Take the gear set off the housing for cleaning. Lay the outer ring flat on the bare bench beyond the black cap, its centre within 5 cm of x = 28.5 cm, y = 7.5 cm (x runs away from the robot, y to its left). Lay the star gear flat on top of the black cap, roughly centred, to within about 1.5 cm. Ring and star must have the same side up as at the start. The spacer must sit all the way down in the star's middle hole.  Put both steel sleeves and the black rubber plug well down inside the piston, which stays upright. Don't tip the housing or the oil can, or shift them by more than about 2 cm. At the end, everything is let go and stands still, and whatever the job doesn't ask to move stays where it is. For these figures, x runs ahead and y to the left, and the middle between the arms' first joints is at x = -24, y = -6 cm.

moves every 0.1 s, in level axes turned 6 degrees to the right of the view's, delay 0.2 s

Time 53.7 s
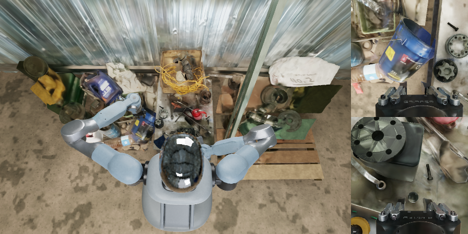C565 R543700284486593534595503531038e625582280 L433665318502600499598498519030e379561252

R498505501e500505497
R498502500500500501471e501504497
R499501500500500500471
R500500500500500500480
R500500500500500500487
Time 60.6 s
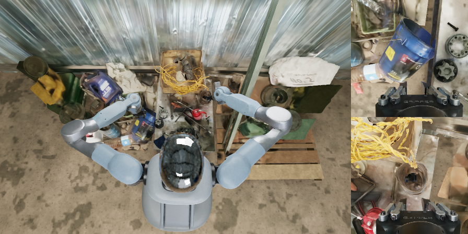C565 R562661368488593535597503525031e624546288 L433665318502600499598498519030e379561252

R497500499
hold
hold
hold
hold
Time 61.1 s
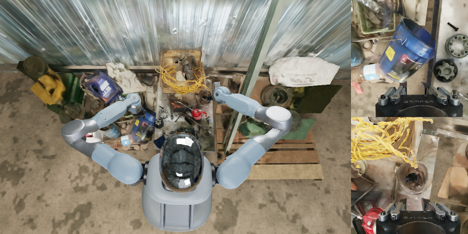C565 R562662368488593535597503526031e623545288 L433665318502600499598498519030e379561252

hold
hold
hold
hold
hold
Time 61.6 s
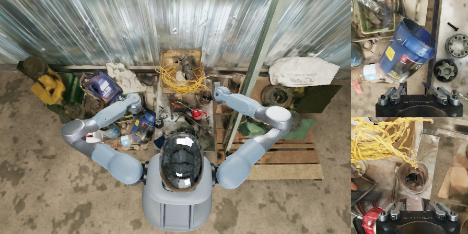C565 R562662368488593535597503526031e623545288 L433665318502600499598498519030e379561252

hold
hold
hold
hold
hold
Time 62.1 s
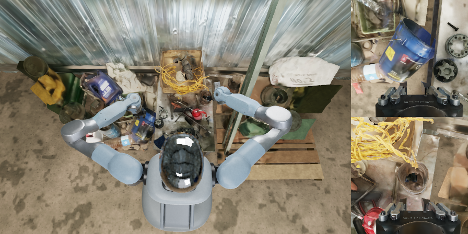C565 R562662368488593535597503526031e623545288 L433665318502600499598498519030e379561252

done
